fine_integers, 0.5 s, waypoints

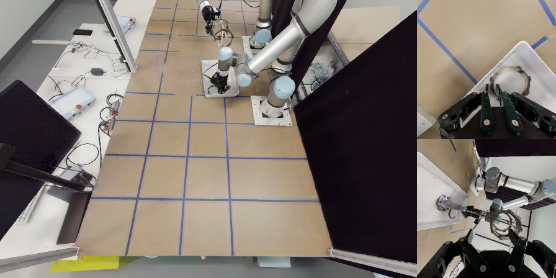R 400 -66 294, -34 93 -18, -30 7 95, 87. L 345 225 24, -1 -1 -100, 77 -63 0, 22. Camera 454 1085 914, -2 -47 -88, -100 -1 3
40015,-6621,29386,7139,-22604,-19793,8719,34507,22520,2359,28374,13446,-135,2165

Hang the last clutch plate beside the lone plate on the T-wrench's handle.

40025,-6623,29375,7123,-22588,-19805,8717,34505,22526,1515,28378,13426,6,0
